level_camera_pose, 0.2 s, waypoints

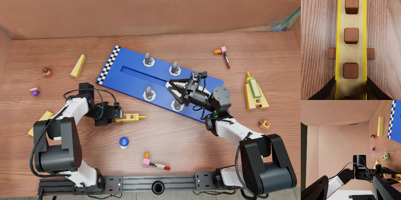R 79 679 316, -90 2 44, 1 100 -2, 57. L -172 882 245, 46 89 4, 5 2 -100, 31. Camera 909, 0 93 36, 100 0 0
R520670329410502544501600498057 L457721311546589504505502400031

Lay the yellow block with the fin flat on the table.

R520670329410502545501600499058 L458722309549587501505498400018
